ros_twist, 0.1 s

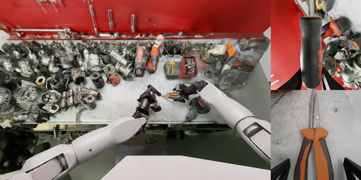R 518 -234 18, 4 64 -77, 100 -8 -1, 82. L 485 -35 202, 92 -34 -20, 3 56 -83, 29. Base. Head 0 66. Camera 160 60 934, 40 0 -92, 0 -100 0

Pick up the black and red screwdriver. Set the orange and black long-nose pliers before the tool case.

right_twist: {linear: {x: 0.000, y: 0.000, z: 0.000}, angular: {x: 0.00, y: 0.00, z: 0.00}}
right_gripper: {position: 0.082}
left_twist: {linear: {x: 0.075, y: 0.070, z: 0.000}, angular: {x: 0.03, y: -0.10, z: 0.12}}
left_gripper: {position: 0.013}
cmd_vel: {linear: {x: 0.000, y: 0.000}, angular: {z: 0.00}}
head: {pan: 0.00, tilt: 0.00}
